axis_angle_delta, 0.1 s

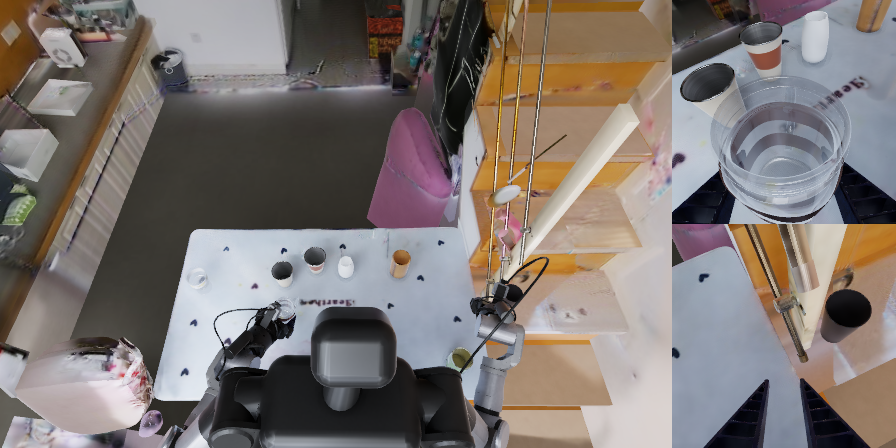R 377 -509 134, 65 -23 -73, -40 -91 -7, 31. L 359 198 110, 77 -41 -49, -52 -85 -10, 74. Camera -125 -9 1427, 54 2 -84, 0 -100 -2

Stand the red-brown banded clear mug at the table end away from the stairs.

right position: 0.0 -6.4 -1.4; rotation: -0.23 0.06 -0.97 8.7; gripper: 3.2
left position: 1.4 6.1 -0.5; rotation: -0.15 -0.16 0.98 10.1; gripper: 3.3
